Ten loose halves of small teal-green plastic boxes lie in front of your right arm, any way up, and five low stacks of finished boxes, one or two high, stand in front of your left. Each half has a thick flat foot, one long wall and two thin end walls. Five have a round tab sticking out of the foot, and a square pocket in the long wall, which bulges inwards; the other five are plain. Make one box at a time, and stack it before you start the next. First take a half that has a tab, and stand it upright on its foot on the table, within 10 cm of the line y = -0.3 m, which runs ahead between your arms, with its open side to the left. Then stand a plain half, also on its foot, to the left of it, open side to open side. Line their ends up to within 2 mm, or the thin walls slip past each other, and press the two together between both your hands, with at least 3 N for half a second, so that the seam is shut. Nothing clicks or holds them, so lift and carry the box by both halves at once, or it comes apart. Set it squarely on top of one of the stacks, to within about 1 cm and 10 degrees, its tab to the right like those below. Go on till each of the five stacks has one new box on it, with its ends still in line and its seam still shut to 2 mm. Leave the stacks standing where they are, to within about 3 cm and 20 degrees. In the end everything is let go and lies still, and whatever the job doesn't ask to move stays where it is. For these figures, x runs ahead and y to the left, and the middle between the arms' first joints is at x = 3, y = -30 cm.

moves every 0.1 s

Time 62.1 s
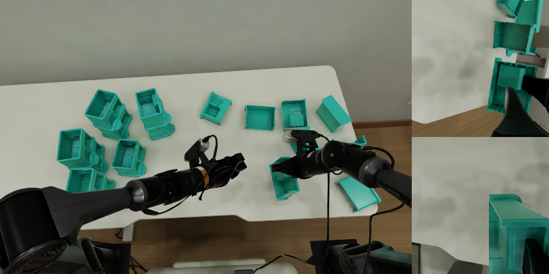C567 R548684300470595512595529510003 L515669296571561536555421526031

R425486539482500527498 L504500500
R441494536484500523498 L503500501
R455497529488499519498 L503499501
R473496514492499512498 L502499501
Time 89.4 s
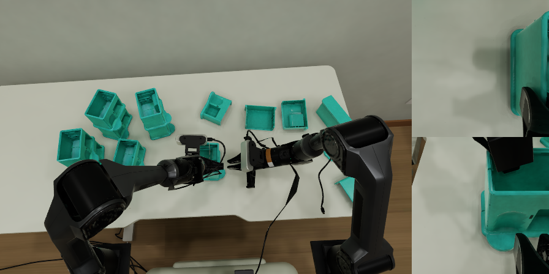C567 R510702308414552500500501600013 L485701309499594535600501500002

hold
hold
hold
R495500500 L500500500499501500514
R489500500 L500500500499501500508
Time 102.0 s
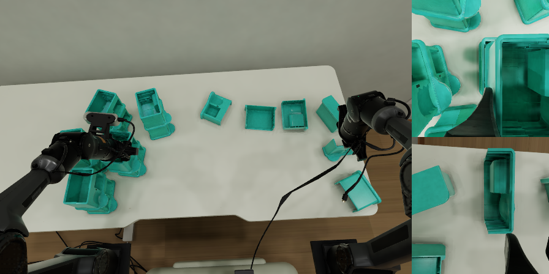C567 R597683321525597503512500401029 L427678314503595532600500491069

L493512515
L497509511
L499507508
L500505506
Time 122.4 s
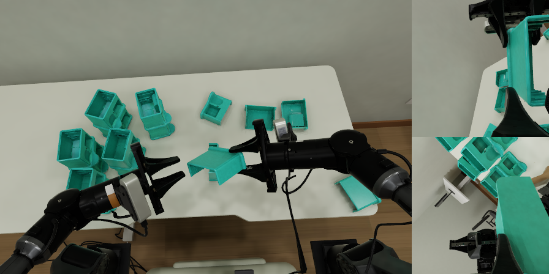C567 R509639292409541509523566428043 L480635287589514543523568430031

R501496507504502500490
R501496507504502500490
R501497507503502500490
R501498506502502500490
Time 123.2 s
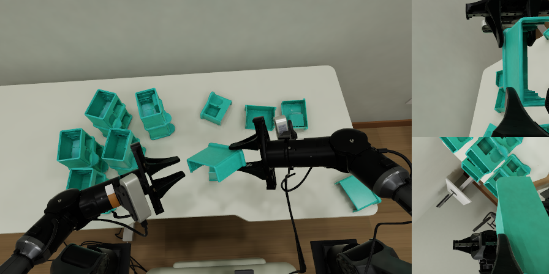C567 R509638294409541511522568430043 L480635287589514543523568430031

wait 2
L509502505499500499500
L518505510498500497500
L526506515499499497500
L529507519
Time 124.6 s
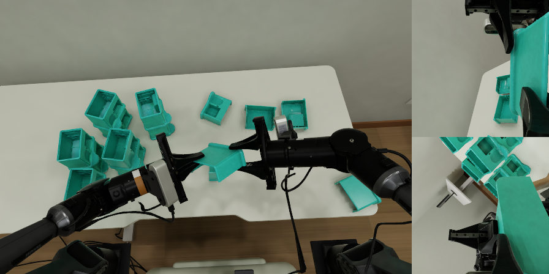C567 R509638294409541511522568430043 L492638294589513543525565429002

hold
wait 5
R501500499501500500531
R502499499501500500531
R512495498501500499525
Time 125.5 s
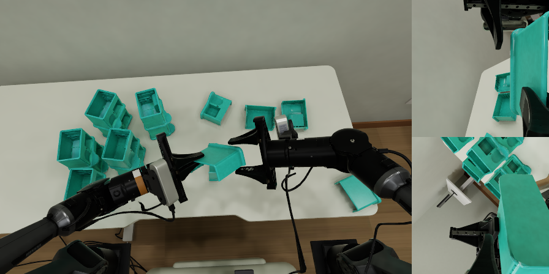C567 R510637294409540512521569430069 L492639294589514544525564428002

R522492497500500499506
R525499495506496491460 L499505501494497501498
R523509493511493482460 L496513505486493502498
R514524498522489472460 L491527511473485504498
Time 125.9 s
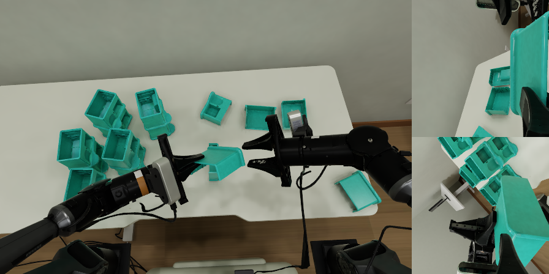C567 R517637294413549513531572438032 L491643294587521545526557423002

R507534503529486465474 L486534515463478504498
R503540510536483463487 L483538517459472504498
R502540514540481464500 L482538518458468503498
R500541516541478466500 L481539518459465504498
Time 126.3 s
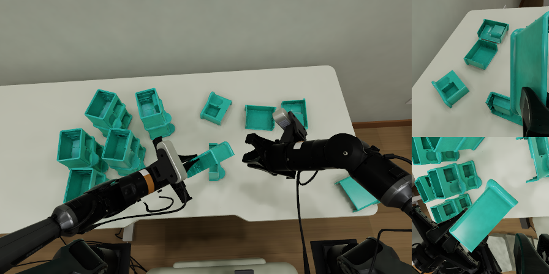C567 R517648295434572521568570478013 L486656299569549554550522416002

R499542517542476467500 L482541517460464504498
R499544516542473469500 L482542516462462506498
R499544515541470471500 L482541515465460506498
R496544514541466474500 L483539514468457508498
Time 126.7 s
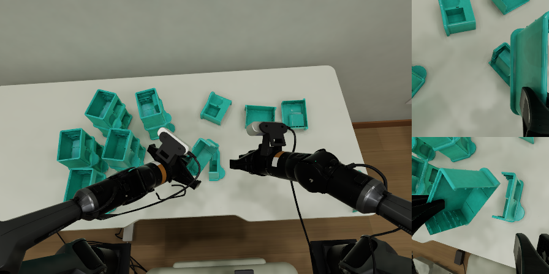C567 R517661300450577538586542528013 L480671304540577550582495443002

R494544514540463476500 L482538514471456510498
R492544514535462480500 L484537513476458511498
R492533508524470488500 L489524507485472507498
R489535507522466490500 L491523505487473507498
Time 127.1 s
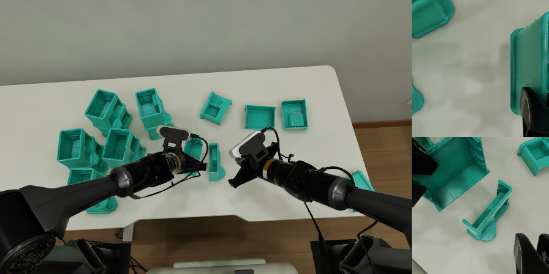C567 R515674305449573546572506569013 L476682308511591540598496483002

R487545507517459496500 L498525504491480506498
R485557506515451500500 L505529503493483505498
R485559499507450510500 L510530501496490503498
R484555496501451518500 L515529502499496502498
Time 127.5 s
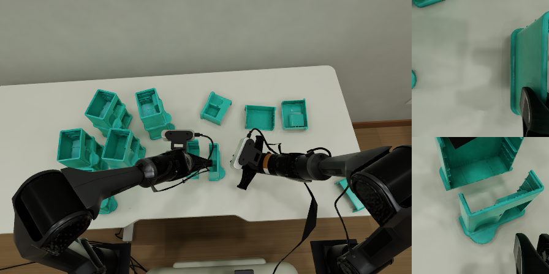C567 R512693310431567527532495595013 L477692308498594533600501502002

R487538495498460521500 L514522502
R490524492497469519500 L514515502
R494510490497481512500 L510506503
R496502489497490507500 L506501503
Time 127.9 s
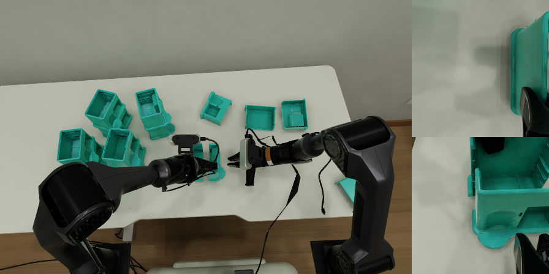C567 R510702310416554503503500600013 L480698308497594533600502503002

R497499490497495504500 L504498503
R498499491497497502500 L503498503
R498500492498498502500 L503498503
R498500493498498502500 L503498502
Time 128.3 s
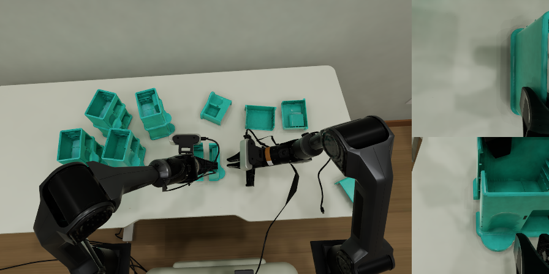C567 R509702310415552501501500600013 L480698308497594533600502502002

R499500494 L502498502
R499500495 L501499501
R500500497
R500501498
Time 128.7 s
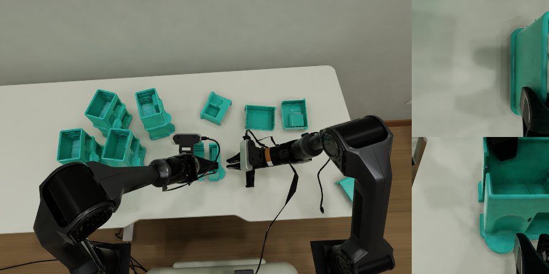C567 R509702309414551499499501600013 L481698308498594534600502502002

R501501498
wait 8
L502501501
L503503501
L506506501
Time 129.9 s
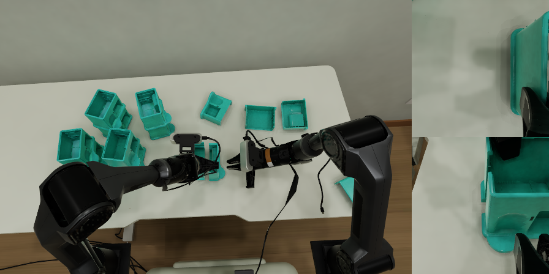C567 R509702308414551499499501600013 L481698309498594534600501501002

L507509501499501500498
L508509500
L508507500
L507504500
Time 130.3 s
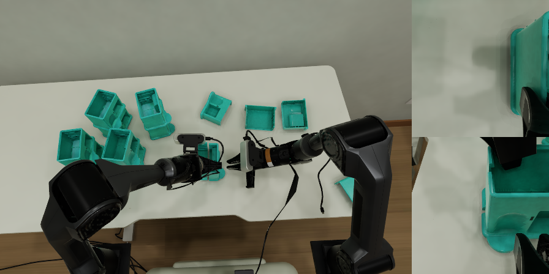C567 R509702308414551499499501600013 L484700309499594534600501500002

L506503499
L504503499
L501503498
L500503498
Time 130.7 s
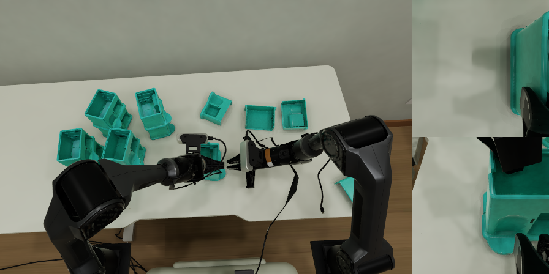C567 R509702308414551499499501600013 L485700310500594534600501499002

L499503498
L499503498
L499503498
L499502498
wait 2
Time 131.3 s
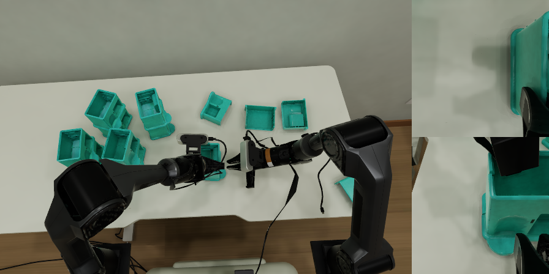C567 R509702308414551499499501600013 L485701309500594533600501499002

hold
hold
R495500500 L499500500500500500514
R490500501 L499500500500500500508
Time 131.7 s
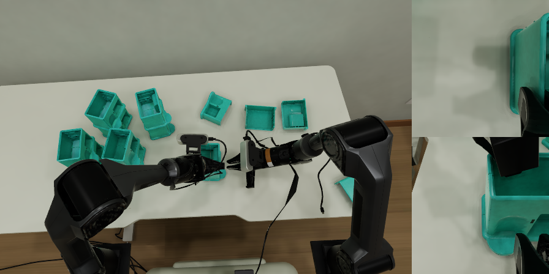C567 R509702308414551499499501600013 L485701309500594533600501500009

R488500501
R487500502
R489500504 L500500500
R490501506 L502500500
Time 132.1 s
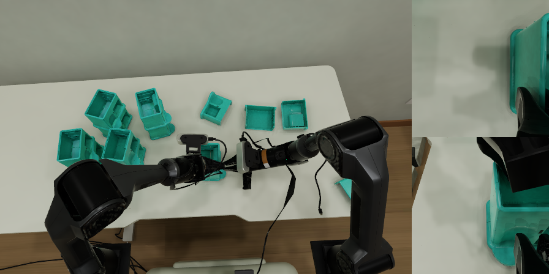C567 R506701307414551497498502600013 L485701309500594533600501500010

R491501506 L504500500
R491501506 L506500500
R491501506 L506501500
R492502506 L505501499
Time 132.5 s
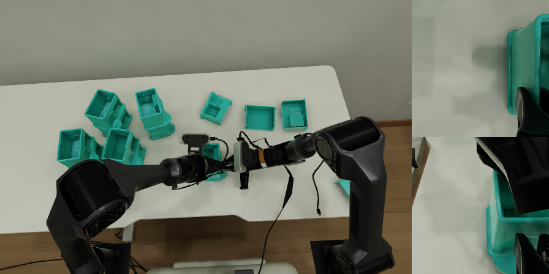C567 R504701307414550497498502600013 L487701309499594533600501500010

R493502505 L504501499
R493501505 L505500499
R494501505 L505500499
R495501505 L505500499
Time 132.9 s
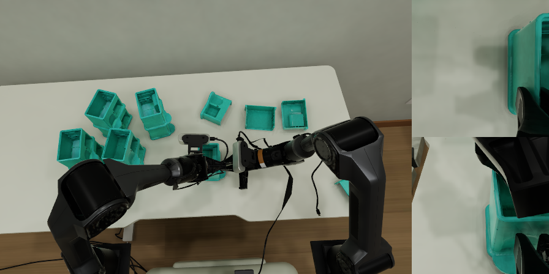C567 R504702307414551498499502600013 L486701309498594533600502501010

R495501505 L506500500
R495501505 L506500500
R496500504 L506500499
R496499502 L506500499
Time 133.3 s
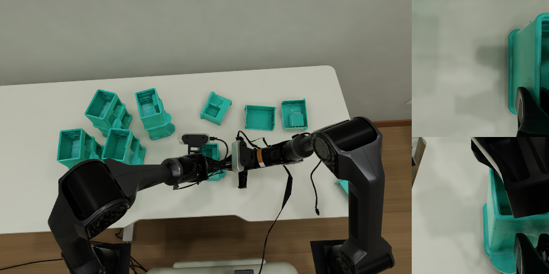C567 R503702308415552498499502600013 L486701309497594533600503501010

R497498501 L506500499
R497498501 L506500499
R497498501 L506500500
R497498501 L506500499
R498498500 L502500499
R499498501 L499500500
R500498500 L498500500
R501498500 L497500499
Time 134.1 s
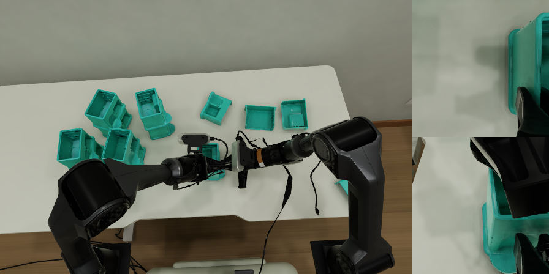C567 R503703308415552499499502600013 L486701309497594533600503501010

R502498500 L496499499
R503498500 L495499499
R504498501 L494499499
R505498501 L493499500
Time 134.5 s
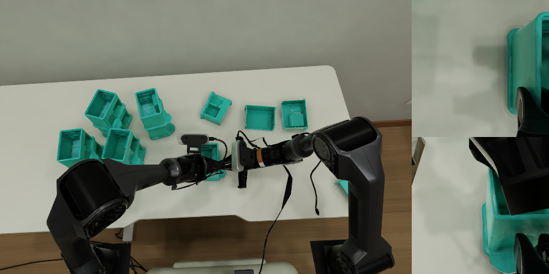C567 R503703308415552499499502600013 L486701309499594533600501501010

R509497501 L493496500501500500530
R513497500 L493493500501500500530
R531492499 L490480500500499502517
R548488498 L486468501500499504500
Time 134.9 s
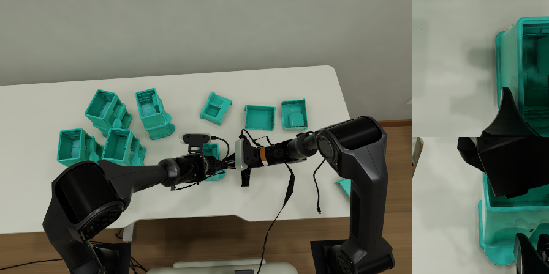C567 R508701310414551500501502600013 L488697309504594534600497499039

R557485496 L491471503499498504540
R556484494 L496478506499497505540
R537489492 L501488508498497505539
R520494491 L503494509498497505520
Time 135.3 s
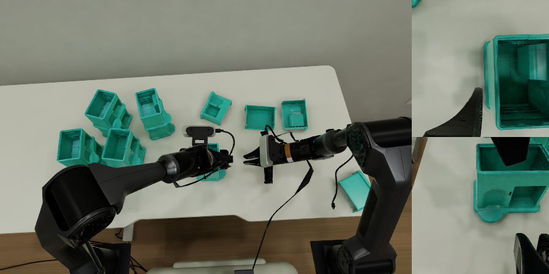C567 R523697311414551500500500600013 L493690311504594534600496499089

R508497491 L502499508498497505508
R505498492 L500501507498497506500
R505498492 L494501505498497506500
R505498493 L489502503498497505500
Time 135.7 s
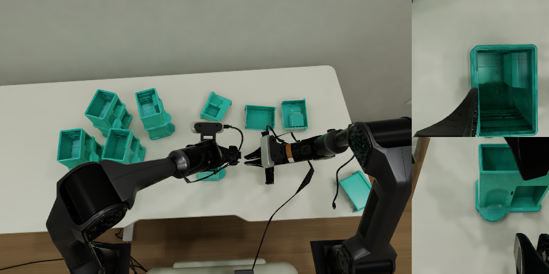C567 R523697310414551500500500600013 L497690313504594534600496499093

R504498495 L485502501498497505500
R502499497 L484502501498498505500
L484502501499498505500
L484502502499497505500
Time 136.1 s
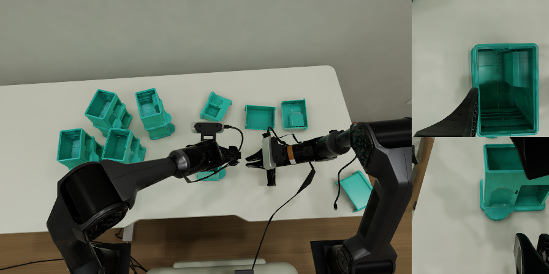C567 R524697309414551499499501600013 L497690313502594533600497500093

L486501502499497504500
L489501501499498503500
L494501500
L497500500
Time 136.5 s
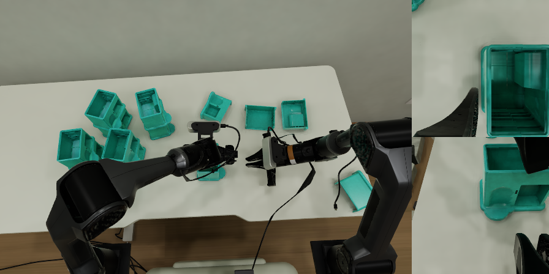C567 R524697309414551499499501600013 L494690313499595532600500502093

hold
hold
hold
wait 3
L500507500501500500500
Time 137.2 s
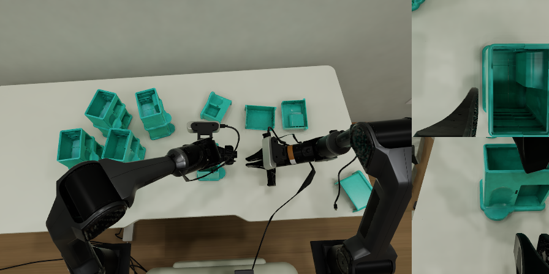C567 R524697309414551499499501600013 L494690313499595532600501502093

L500516500
L501525501502500500500
L502532501
L503528500
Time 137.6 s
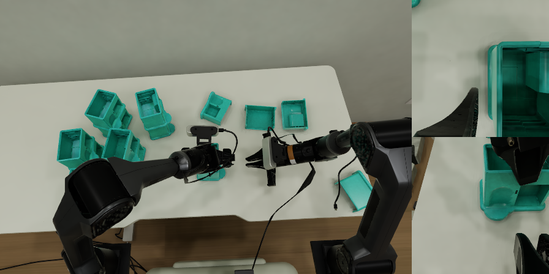C567 R524697309414551499499501600013 L492697313497594533600503502093

L504521500
L504513500500500498485
L504509500500500498485
L503506500500500499485
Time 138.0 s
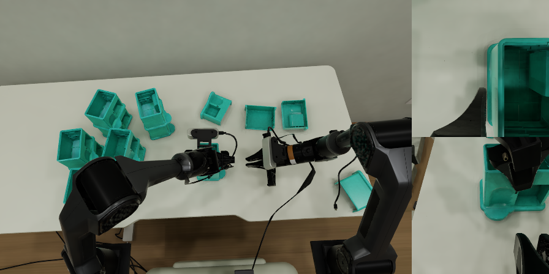C567 R524697309414551499499501600013 L493700313497594534600502502078

L503505499500500499491
L503505499
L503505499
L502504499
